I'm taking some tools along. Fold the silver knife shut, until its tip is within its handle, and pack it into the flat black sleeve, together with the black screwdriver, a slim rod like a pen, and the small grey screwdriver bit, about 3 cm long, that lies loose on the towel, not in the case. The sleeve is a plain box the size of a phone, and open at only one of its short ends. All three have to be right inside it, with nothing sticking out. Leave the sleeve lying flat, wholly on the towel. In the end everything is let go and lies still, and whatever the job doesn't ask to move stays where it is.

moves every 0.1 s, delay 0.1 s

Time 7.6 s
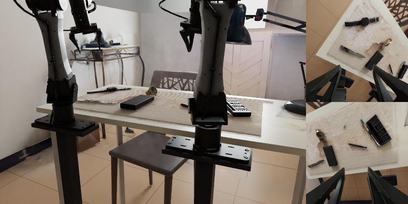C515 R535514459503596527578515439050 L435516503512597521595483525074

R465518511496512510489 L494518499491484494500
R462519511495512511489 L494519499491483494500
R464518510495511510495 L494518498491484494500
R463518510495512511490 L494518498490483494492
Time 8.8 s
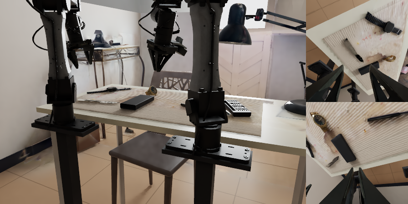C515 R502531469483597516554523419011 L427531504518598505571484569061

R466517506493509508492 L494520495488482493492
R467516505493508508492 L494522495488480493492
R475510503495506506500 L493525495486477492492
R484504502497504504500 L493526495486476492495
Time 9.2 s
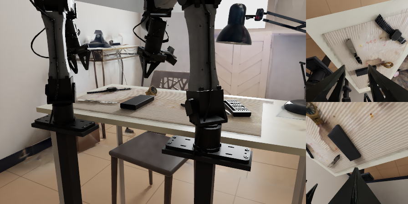C515 R492538471477597511547521414000 L424537505522598500557488581053

R493497502499503503500 L494525497487477492493
R496497501 L495526498487477492500
R496497500 L497528498490483493500
R497497500 L498528498493488495500
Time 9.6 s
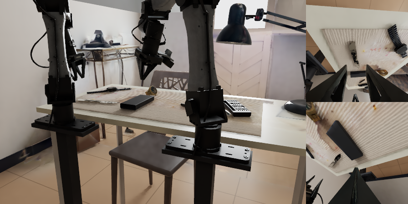C515 R490538472475596511545521413000 L421545505528596495537494593045

R497497500 L500523497495493496500
R498499499 L502518496496495497500
R499501498 L503516494496497497500
R500502497 L504515491495497497500
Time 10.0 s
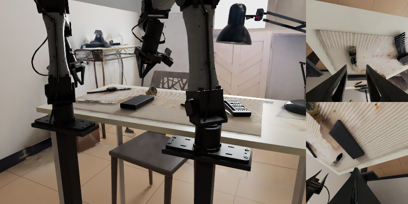C515 R489537472474596512543523413000 L420553505530595494531496595045

R500502498 L504514490495498497500
L504512491495498497500
L504511490495498497500
L504511490495498497500
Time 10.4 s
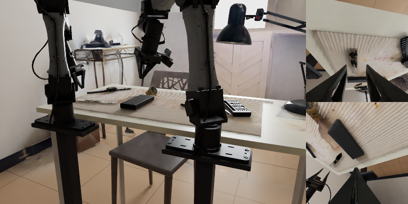C515 R489538472474596511543522413000 L420556505530595493531497595045

L505511489494498497500
L505508491494498497500
L504506492495498497500
L504504492495498497500
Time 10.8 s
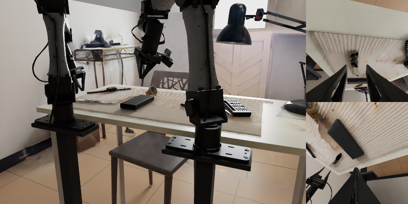C515 R489538472474596511544522413000 L421558504530595493531498595045

L504503491495498497500
L504502490495499497500
L504502490495499497500
L504502491495499497500
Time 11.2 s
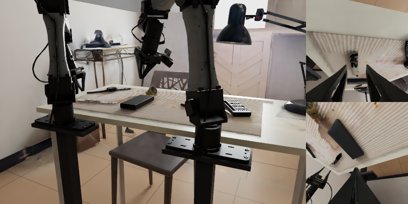C515 R489538472474596511544522413000 L421559504531595492531498595045

L503501492496499498500
L502500494497499499500
L501499496
L500499498
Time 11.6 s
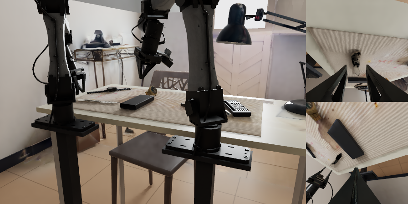C515 R489538472474596511544522413000 L422559502532594489530501596045

hold
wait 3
L500503500
L501507500
L501511501
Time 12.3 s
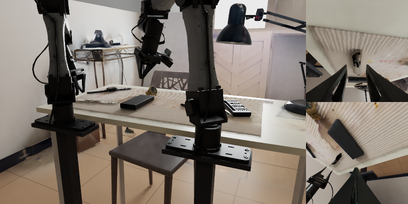C515 R489538472474596511544522413000 L422560501533594488529502596045

L501513504502499500500
L500511506
L500511507503500501500
L500510507503500501500
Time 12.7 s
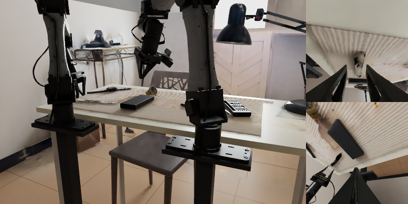C515 R489538472474596511544522413000 L422562500533594488529502596045

L500511507503500501500
L501512506
L501512505
L501509505
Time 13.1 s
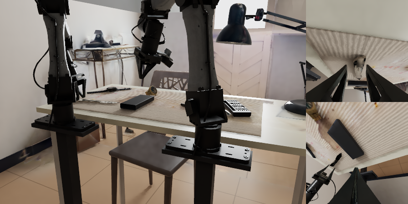C515 R489538472474596511544522413000 L422565500533594489528502596045

L500506505
L500504506
L500503505
L501503505
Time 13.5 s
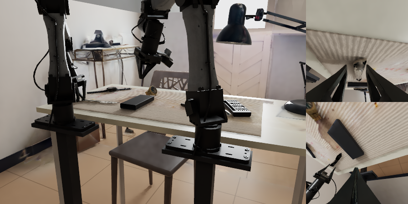C515 R489538472474596511544522413000 L422566500533594489528501596045

L501503505
L501503504
L500502503
hold
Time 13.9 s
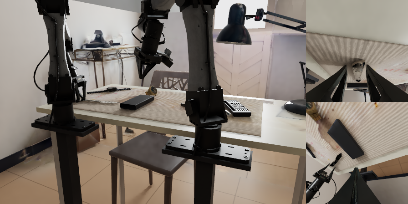C515 R489538472474596511544522413000 L422567501532594491528500596045

hold
hold
hold
L501500499499500499460
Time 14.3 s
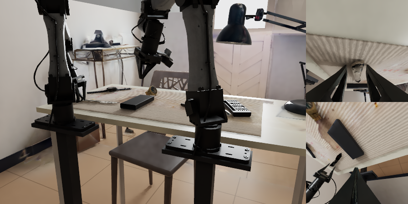C515 R489538472474596511544522413000 L422567501532594491528500596045

L501499499499500499460
L501499500499500500477
L501499500499500500476
L500499500499500500476
L500496500
L500493499
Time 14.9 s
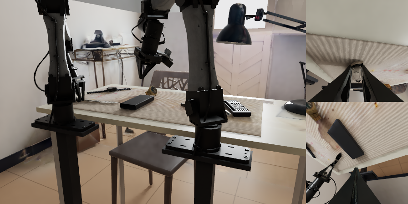C515 R489538472474596511544522413000 L422567501533594490527500596025

L501486499
L501479498
L504468498500499500490
L507459496500497500490
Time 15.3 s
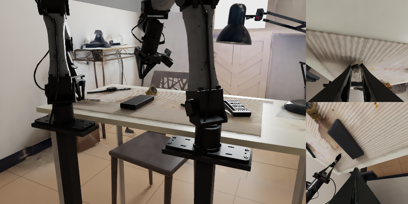C515 R489538472474596511544522413000 L422565501533594488528502596025

R498503502 L518462491503490500490
R497505504 L527471487504484500490
R492511508 L536483480503481499490
R489515512 L538492479502479499490
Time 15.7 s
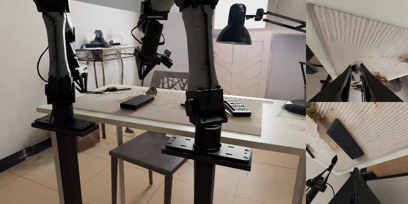C515 R488539472475596510544520413000 L428557498533594492520501598025

R486516517 L535496482503479499490
R485514519503501502500 L529496487503480499490
R486509519504501502500 L523495492504482499490
R490503515505501502500 L515495499504486499490
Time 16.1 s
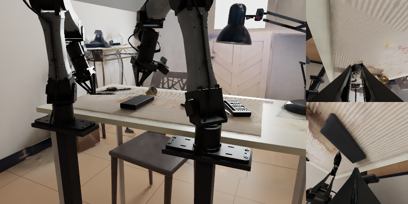C515 R485546475475597507545518412000 L439556489533594496505503600025

R491501513504501502500 L512496499503489499490
R493501512503501502500 L511496499503491499490
R494503511 L511496497503493499490
R494504510 L510496497504494499490
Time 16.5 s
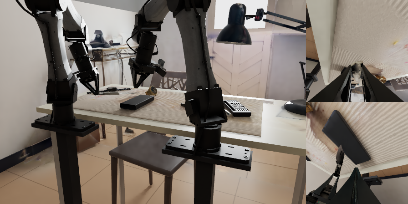C515 R483548477475596509545520413000 L443556486533594498496504600025

R494502509 L508496499504494499490
R494501508 L507496499504495499490
R494500508 L507496499504495499490
R494501508 L507496499504496499490
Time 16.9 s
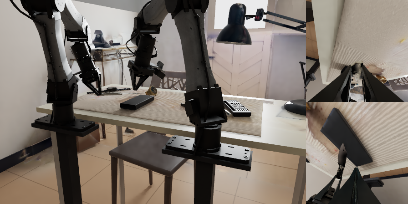C515 R482550478474596509545520413000 L446556484533594499491504600025

R495500508 L505496500504497499490
R496499507 L503496503504497499490
R497497507 L501497504504498499490
R497496506 L501497504505499499490
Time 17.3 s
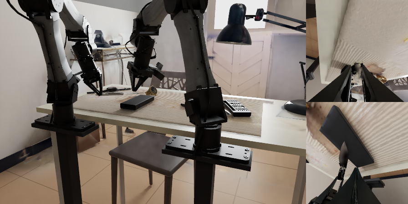C515 R481551479474596509545520413000 L447556483533594499489505599025

R497496506 L501497504505499499490
R498497505 L501496504505500500490
R498497505 L501496504504500500490
R499499503 L501498503
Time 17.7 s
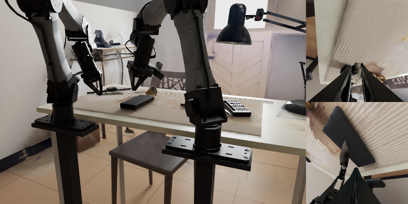C515 R481550479474596510544521413000 L448556483534594502488502599025

L500499502
hold
hold
hold
